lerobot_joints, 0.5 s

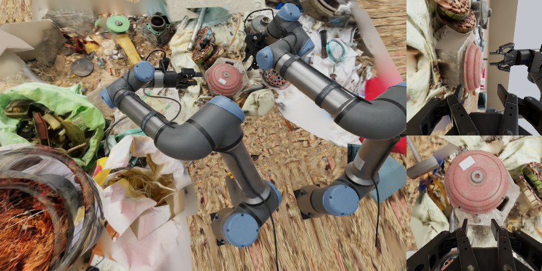R joints -71 -122 -78 -68 105 -81, 689 -51 120, -3 25 -97, 99 16 1, 46. L joints -60 -139 -67 -132 34 71, 668 195 97, -4 -98 -21, 0 -21 98, 68. Camera 143 426 1051, 25 -18 -95, -24 -96 12
{"right_j1.pos": -71.5, "right_j2.pos": -121.6, "right_j3.pos": -78.1, "right_j4.pos": -67.7, "right_j5.pos": 104.8, "right_j6.pos": -81.0, "right_grip.pos": 53, "left_j1.pos": -59.6, "left_j2.pos": -138.9, "left_j3.pos": -67.3, "left_j4.pos": -131.9, "left_j5.pos": 34.4, "left_j6.pos": 70.6, "left_grip.pos": 78}

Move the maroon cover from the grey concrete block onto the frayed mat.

{"right_j1.pos": -70.0, "right_j2.pos": -124.1, "right_j3.pos": -81.9, "right_j4.pos": -61.2, "right_j5.pos": 104.7, "right_j6.pos": -79.5, "right_grip.pos": 52, "left_j1.pos": -62.3, "left_j2.pos": -139.1, "left_j3.pos": -72.7, "left_j4.pos": -124.7, "left_j5.pos": 31.8, "left_j6.pos": 68.5, "left_grip.pos": 78}
